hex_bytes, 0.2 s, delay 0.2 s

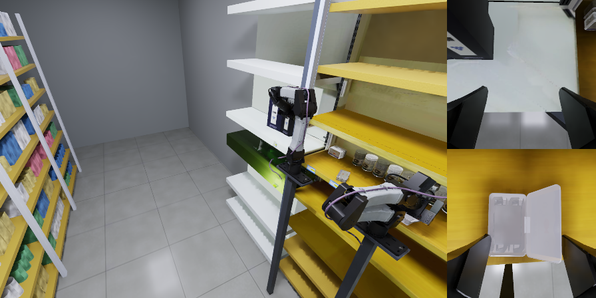R 796 665 630, 77 58 28, 41 -11 -91, 85. L 450 499 1314, 75 55 36, 45 -4 -89, 87. Camera 719, 0 49 87, 100 0 0

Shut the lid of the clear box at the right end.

7FE804803800800800032800800800800800800000
